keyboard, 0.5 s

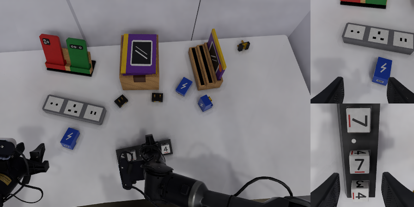R -10 727 128, -6 90 43, -16 -43 89, 47. L -323 633 129, 2 71 70, 100 0 -3, 47. Camera 799, 0 93 37, 100 0 0

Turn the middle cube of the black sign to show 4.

R> a2 f15 w7
